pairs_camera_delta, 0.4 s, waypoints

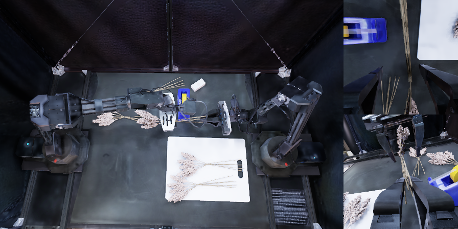R 130 18 897, -100 1 -4, -3 -86 52, 4. L 1 20 900, 25 32 91, 3 94 -34, 55. Camera 971, 0 -34 -94

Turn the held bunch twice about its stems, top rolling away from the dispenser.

R: position x=+1 y=-2 z=+0 rotation rx=+63.5 ry=-0.1 rz=+2.4 grip=-4 | L: position x=-1 y=+0 z=+0 rotation rx=+0.1 ry=-0.1 rz=+0.0 grip=+1
